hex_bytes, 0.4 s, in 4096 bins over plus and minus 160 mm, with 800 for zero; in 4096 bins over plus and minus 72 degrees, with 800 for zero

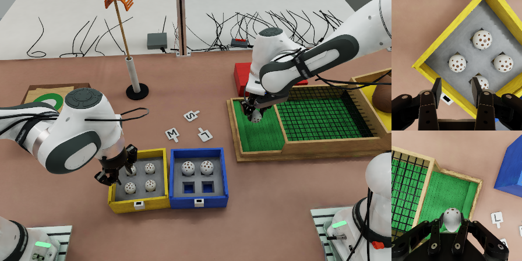R 234 767 647, 4 99 -10, -95 1 -32, 49. L -226 707 354, 0 100 0, 62 0 78, 44. Camera 869, 0 80 60, 100 0 0

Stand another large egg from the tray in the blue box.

80982D7E67DC8268247337DA86A7E47F27FE80F490
